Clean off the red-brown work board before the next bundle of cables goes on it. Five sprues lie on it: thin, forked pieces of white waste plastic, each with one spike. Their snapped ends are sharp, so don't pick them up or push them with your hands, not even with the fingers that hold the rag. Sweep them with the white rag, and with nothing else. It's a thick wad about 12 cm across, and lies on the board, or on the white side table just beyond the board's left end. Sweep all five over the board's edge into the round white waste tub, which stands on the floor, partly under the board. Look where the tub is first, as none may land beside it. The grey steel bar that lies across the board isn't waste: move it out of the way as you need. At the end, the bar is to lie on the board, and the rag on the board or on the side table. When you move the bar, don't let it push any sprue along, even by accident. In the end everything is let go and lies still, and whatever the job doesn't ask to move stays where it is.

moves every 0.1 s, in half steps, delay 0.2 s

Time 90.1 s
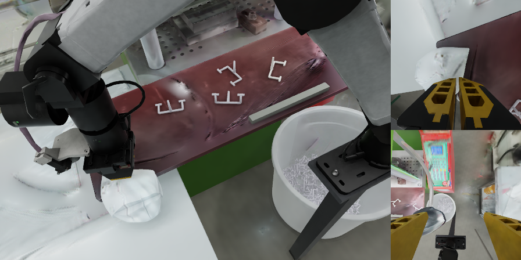C554 R636538417480588543590499543094 L455607308495600493486506599002

L483524600516506499500
L483526606518508498500
L482518589515506500500
L479512582513506500500
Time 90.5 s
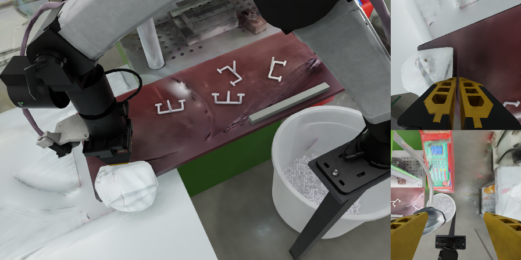C554 R636538417480588543590499543094 L453608317494600494489505599002

L484512584513508500500
L484508584511508501500
L478496578508508504500
L476492572508506504500
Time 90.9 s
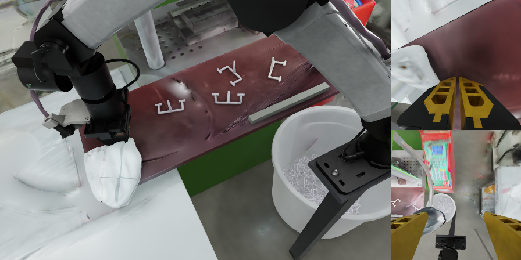C554 R636538417480588543590499543094 L450611329494600497494502600002

L480492565506506505500
L488494543506502505500
L494494527505500503500
L499494517
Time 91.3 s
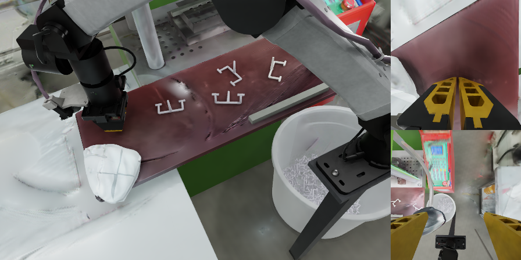C554 R636538417480588543590499543094 L446611339491600499499501600002

L498494515
L498494515
L498494515
L498494515
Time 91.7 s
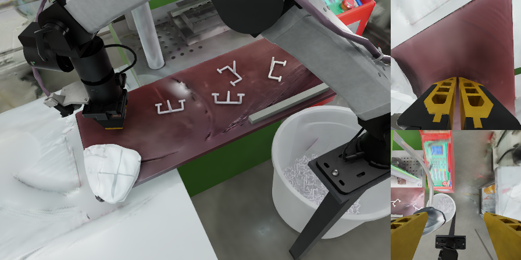C554 R636538417480588543590499543094 L446611339491600499498501600002

L497494511
L498494507
L498496501
hold
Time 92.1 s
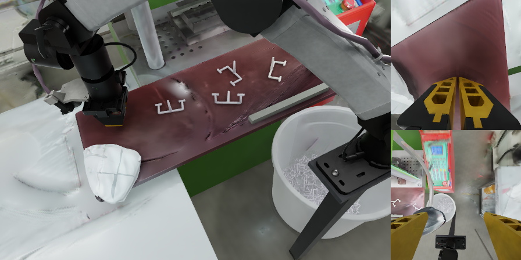C554 R636538417480588543590499543094 L446611341491600501498499600002

hold
L499476498500500500509
L499454498500500500509
L495430497501502502517
L491414497502504506513
